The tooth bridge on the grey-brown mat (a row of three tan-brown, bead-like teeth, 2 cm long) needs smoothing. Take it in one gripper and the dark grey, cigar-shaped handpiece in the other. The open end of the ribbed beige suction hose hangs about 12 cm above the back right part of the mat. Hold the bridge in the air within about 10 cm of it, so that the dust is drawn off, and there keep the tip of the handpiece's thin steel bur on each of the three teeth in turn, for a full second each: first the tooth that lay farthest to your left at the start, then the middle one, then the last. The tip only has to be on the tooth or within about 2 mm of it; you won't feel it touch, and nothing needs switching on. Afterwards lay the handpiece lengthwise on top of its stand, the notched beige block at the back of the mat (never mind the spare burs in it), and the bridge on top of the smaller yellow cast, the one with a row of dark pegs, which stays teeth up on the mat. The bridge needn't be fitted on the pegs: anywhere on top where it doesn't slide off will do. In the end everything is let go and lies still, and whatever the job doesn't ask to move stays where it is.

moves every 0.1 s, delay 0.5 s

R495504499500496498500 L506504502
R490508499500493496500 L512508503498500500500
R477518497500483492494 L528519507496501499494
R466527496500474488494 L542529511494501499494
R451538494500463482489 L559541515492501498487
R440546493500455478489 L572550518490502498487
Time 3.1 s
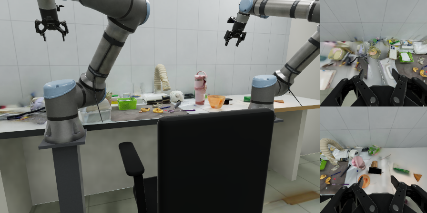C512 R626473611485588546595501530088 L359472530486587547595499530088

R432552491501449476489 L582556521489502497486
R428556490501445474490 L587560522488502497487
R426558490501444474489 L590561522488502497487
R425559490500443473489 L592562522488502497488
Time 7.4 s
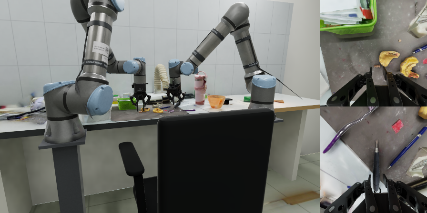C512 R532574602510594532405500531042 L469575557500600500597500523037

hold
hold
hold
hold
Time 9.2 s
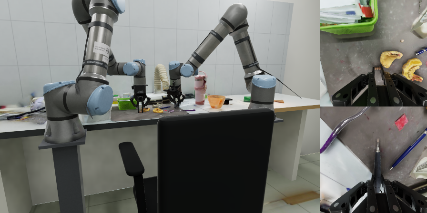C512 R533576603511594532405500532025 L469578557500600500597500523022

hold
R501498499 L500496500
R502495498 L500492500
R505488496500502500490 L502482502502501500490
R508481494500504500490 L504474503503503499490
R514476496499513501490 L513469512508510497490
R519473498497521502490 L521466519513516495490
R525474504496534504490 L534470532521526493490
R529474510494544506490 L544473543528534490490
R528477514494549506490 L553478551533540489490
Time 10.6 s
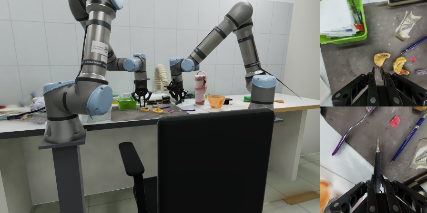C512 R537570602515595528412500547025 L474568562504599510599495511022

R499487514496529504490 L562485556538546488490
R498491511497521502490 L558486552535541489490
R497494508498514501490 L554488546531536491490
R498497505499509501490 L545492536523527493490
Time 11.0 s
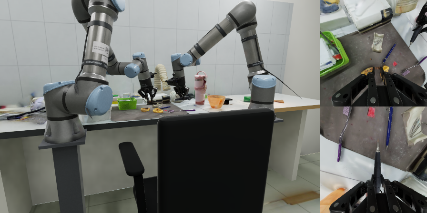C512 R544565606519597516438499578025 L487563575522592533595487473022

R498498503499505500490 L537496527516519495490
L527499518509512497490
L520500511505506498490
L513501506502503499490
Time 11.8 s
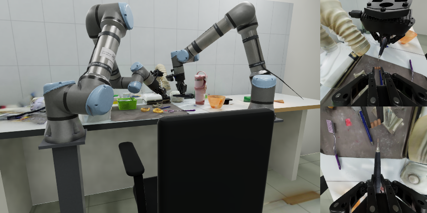C512 R544561610519598506465500594025 L511558596559565547563499423022

L501502500
hold
hold
hold
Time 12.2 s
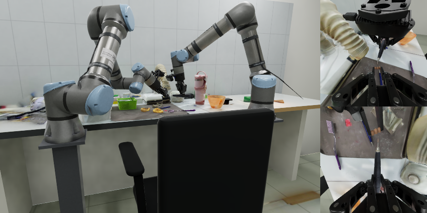C512 R544561610519598506466501594025 L514558598560564547562500422022

hold
R499500499
R498501499
R495501499
R492501498
R491501498
R491501499
R494501499
R496500499
R498500499
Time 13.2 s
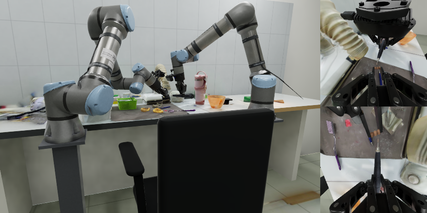C512 R543561610519598506466501594025 L514558598560565547562500421022

hold
hold
hold
hold
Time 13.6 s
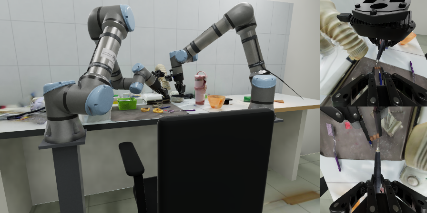C512 R541561610519598506466501594025 L514558598560565547562500421022

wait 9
R501500499
R502500498
R503500496
R504500495
R503499496
R502499497
R501499498
hold
hold
hold
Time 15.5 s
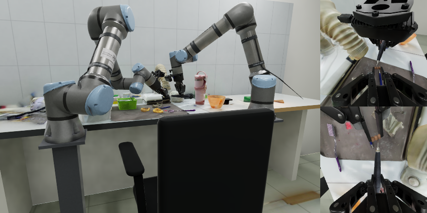C512 R542561609519598506466501594025 L514558598560565547562500421022

hold
hold
hold
hold
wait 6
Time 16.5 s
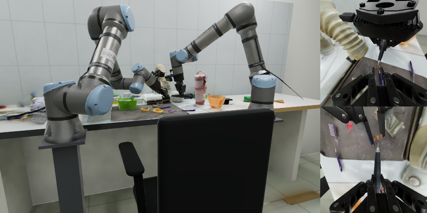C512 R542561608519598506466501594025 L514558598560565547562500421022

R501500499
R502500497
R504500496
R504500495
R503500495
R502500496
R501500498
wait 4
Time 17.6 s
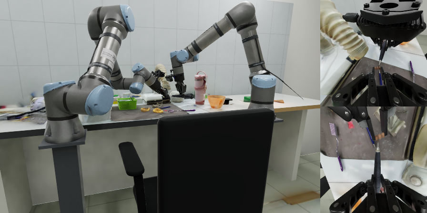C512 R543561607519598506466501594025 L514558598560565547562500421022

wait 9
L497500499
L494499498
L485499492498499502490
L477500487496497504490
L464501476488492510490
L455502467481487515490
L446503458473481520490
L441503452468478524490
L438503446464475526490
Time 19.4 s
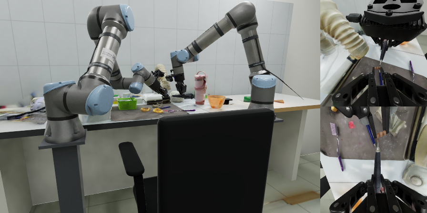C512 R543561607519598506466501594025 L513558597560565547562500422022

L436502443463474528490
L437501444463474528490
L438500445464475528490
L448499454470479523490
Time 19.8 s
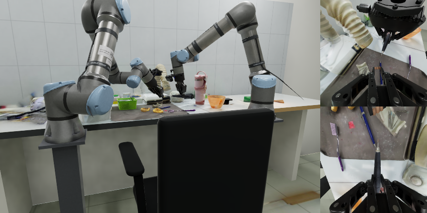C512 R543561607519598506466501594025 L503558591548577542570496428022

L457498462475483519490
L471498474484489513490
L483498484490493508490
L491498492495497504490
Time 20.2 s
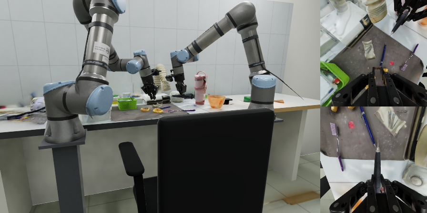C512 R543561607519598506466501594025 L488560578521595523584494446022

L496499496497498502490
L498499499
hold
hold
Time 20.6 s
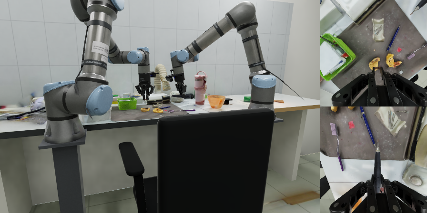C512 R543561607519598506466501594025 L477559568503600503592499460022

hold
hold
hold
L500505500
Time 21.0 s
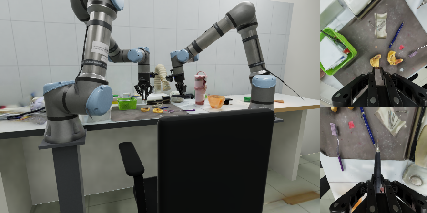C512 R543561607519598506466501594025 L475559567500600500593500462022

L500509500
L500518500
L499527501
L499533500
L499535500
L499531500
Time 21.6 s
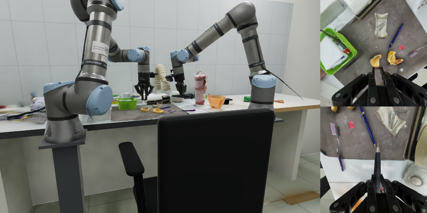C512 R543561607519598506466501594025 L475559567500600500593500463022

L499526500
L499519499
L500514499
L500509499
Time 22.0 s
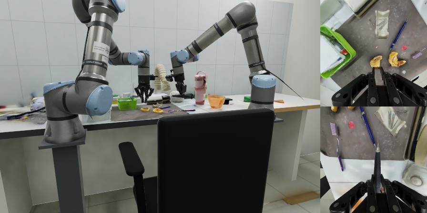C512 R543561607519598506466501594025 L475564568500600500593500463022

L500506499
L500504499
L500502499
hold
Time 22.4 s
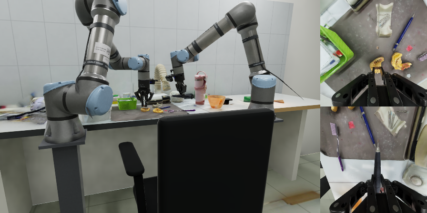C512 R543561607519598506466501594025 L475571568500600500593500463022

hold
hold
hold
L500500499500501500514
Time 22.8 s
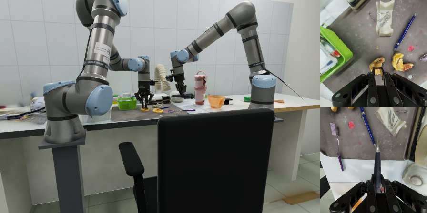C512 R543561607519598506466501594025 L475572568500600500593500463022

L500499499500501500511
L500499499500500500511
L500499500501500500511
L500495500501500500507
L500490501
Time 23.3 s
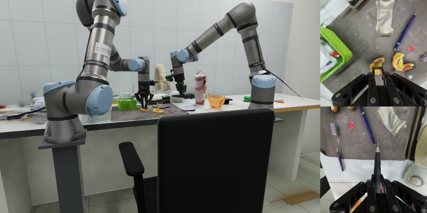C512 R543561607519598506466501594025 L475572568500600500593500463022

R500500498500499500490 L498479499
R499500497501498500490 L495469498
R493501489501492499490 L483457493500500500512
R488501481502486498490 L472447489500500500512
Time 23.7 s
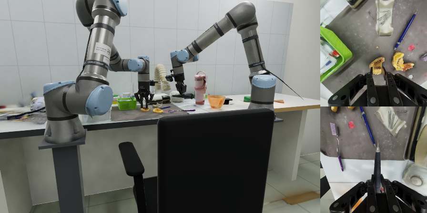C512 R543561607519598506466501594025 L475573567500600499593500462033

R477502469504476497490 L455440481500500500527
R468503460505468496490 L441437473500500500526
R456504458506461495490 L431435467500500500531
R447504459506456494490 L424435464500500500530
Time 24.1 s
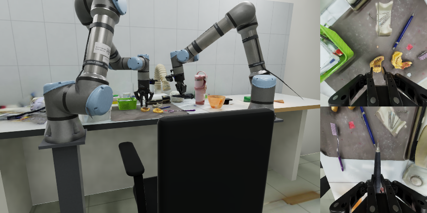C512 R543561607519598506465501594025 L474569567500600500593500462033

R437505467506454494490 L429440466500500500527
R430506475506454493490 L434446468500500500525
R427506487506459494490 L450459475500500500515
R427506495505465495490 L463470481500500500512
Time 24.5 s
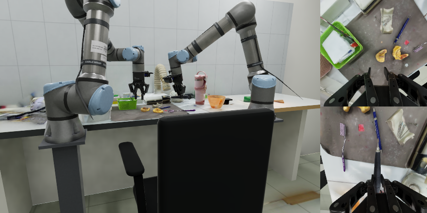C512 R538562601520597512450500586025 L465555563500600500593500462052

R431507506504475497490 L477481488
R435508514503483498490 L487489493
R443509519502490499490 L493494496
R449510522501494499490 L496497498
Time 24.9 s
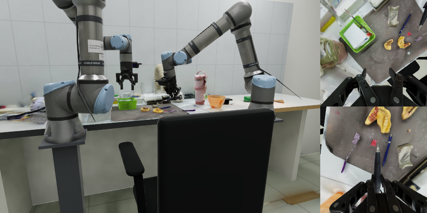C512 R524563592518596524422499562025 L448541556500600500593500462080

R460511520500497499490 L498498499
R469512517
R480512512
R488512508
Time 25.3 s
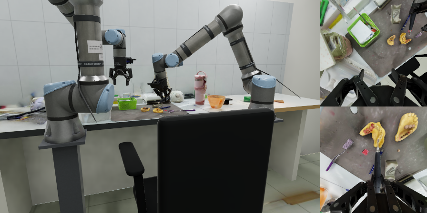C512 R507564593514594531409500542025 L441535552500600500593500462087

R494510504
R497508502
R499505501
R499503501
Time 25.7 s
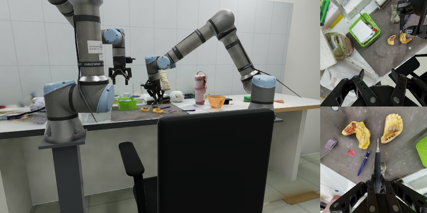C512 R497567598514594532408501538025 L440535552500600500593500462087

hold
hold
hold
hold
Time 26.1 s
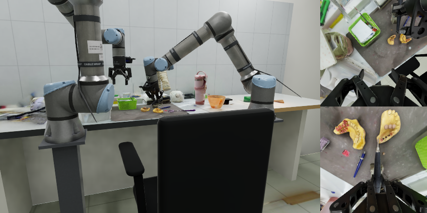C512 R494569599514594531408501538025 L440535552500600500593500462087

hold
R500500500500500501519
R500499500500500501519
R501499500500500500519
R502499500500500500519
R501495498500500500512
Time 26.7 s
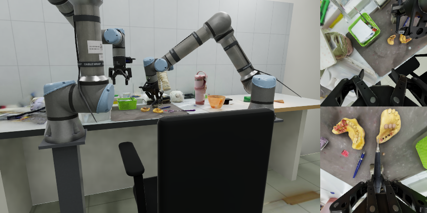C512 R494570599514594531408501538025 L440535552500600500593500462087

R500492497
R500482493
R499474489
R501462483500500500511
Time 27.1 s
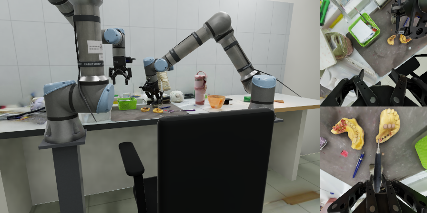C512 R494570599513594532408500538038 L440535552500600500593500462087

R505453478500500500511
R511446473500500500527
R517441469500500500527
R520443468500500500529
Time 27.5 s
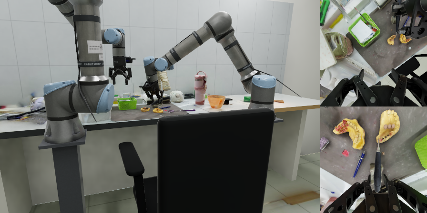C512 R494569599514594532408501538044 L440535552500600500593500462087

R522447468500500500528
R519457473500500500519
R516466479500500500517
R511478486500500500505
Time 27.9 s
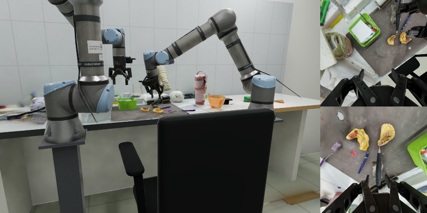C512 R495558594514594532408501538054 L440535552500600500593500462087

R508487491
R505493495
R503497497
R502498498
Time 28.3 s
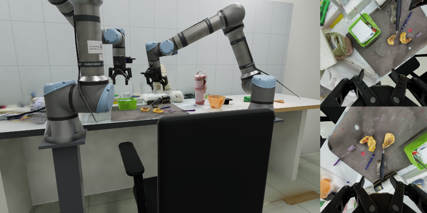C512 R499546587513594532408500538082 L440535552500600500593500462087

R502499498
R502499498
R501499498
R501500499
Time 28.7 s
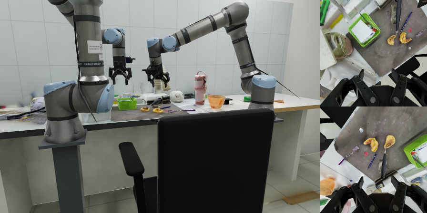C512 R501542585513594532408500538087 L440535552500600500593500462087

hold
hold
hold
hold
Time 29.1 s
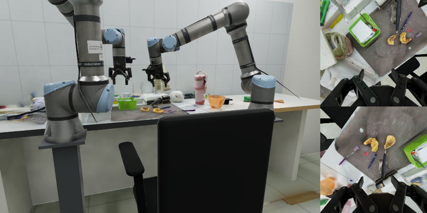C512 R501541584513594532408500538087 L440535552500600500593500462087

hold
hold
hold
hold
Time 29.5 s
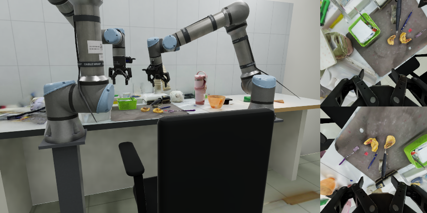C512 R501541584513594532408500538087 L440535552500600500593500462087

hold
hold
hold
hold
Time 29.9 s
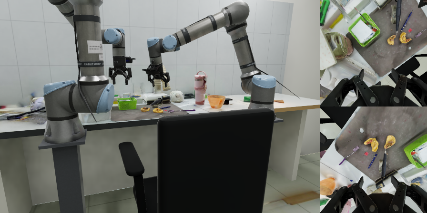C512 R501541584513594532408500538087 L440535552500600500593500462087

done
